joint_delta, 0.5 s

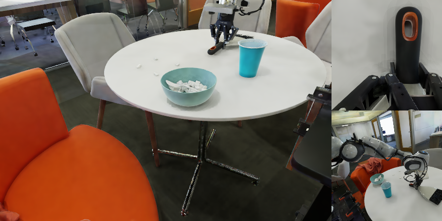R joints -17 76 -17 -53 30 121 50, 685 -297 20, 1 20 -98, 100 -1 1, 36. Camera 175 601 372, 58 -57 -58, -73 -68 -7

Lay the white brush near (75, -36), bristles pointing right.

R499515499532506477514529
